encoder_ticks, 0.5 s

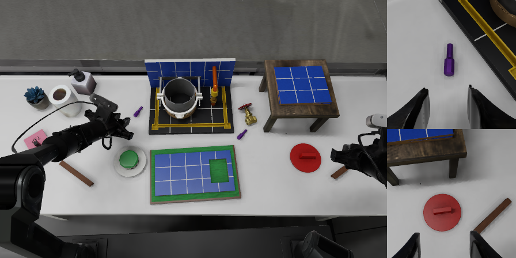R joints -31 47 -54 15 67 -23, 204 -358 282, 59 -10 -80, -16 -99 0, 36. L joints -3 104 -43 69 -22 -46, 401 224 73, 62 -33 -71, -50 -86 -4, 32. Camera 3 5 849, 42 -1 -91, -2 -100 0
1691,2581,1431,2213,2805,1791,36,2015,3229,1562,2835,1802,1527,32

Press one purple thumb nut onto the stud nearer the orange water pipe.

1691,2581,1431,2213,2805,1791,37,2043,3279,1546,2859,1745,1538,32
